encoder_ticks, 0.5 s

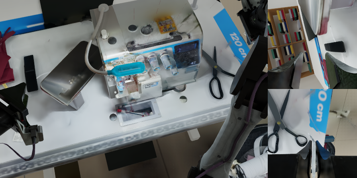R joints -39 125 117 -59 -6 -43, 378 -567 132, 36 -15 -92, 5 -98 18, 7. L joints 1 89 28 33 47 111, 383 152 122, 61 -73 -32, -21 24 -95, 45. Camera -28 -64 779, 45 -13 -88, -27 -96 0
1602,3476,3375,1375,1975,1557,7,2055,3063,2369,2421,2586,3307,45

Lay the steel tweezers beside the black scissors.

1591,3662,3500,1393,1987,1581,0,2014,3021,2340,2371,2471,3281,21
